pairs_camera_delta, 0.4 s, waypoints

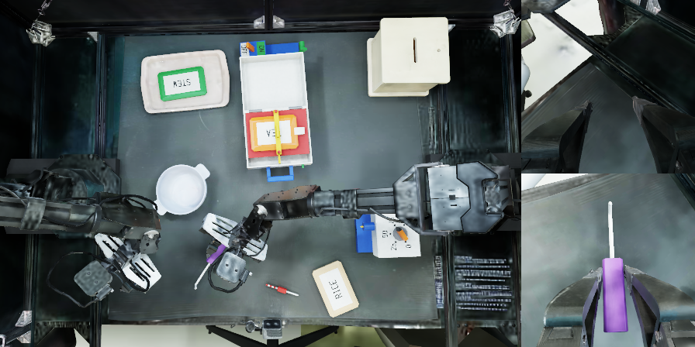R -105 192 790, -54 60 59, -83 -51 -23, 20. L -318 231 756, -54 65 54, -73 -68 8, 40. Camera 871, -2 -7 -100

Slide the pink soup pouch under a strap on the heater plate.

R: position x=-24 y=+39 z=+40 rotation rx=-15.0 ry=+10.6 rz=+9.6 grip=-20 | L: position x=+0 y=+0 z=+0 grip=+1
